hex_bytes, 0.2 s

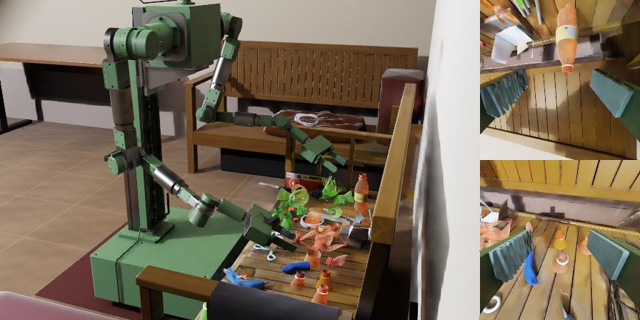R 157 756 1341, 88 48 -6, -7 1 -100, 68. L 401 714 1894, 73 45 -51, 59 -4 81, 80. Base. Camera 916, 0 34 94, 100 0 0

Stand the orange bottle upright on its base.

80080080080080080034D7FC7F47D080080080010B800800800
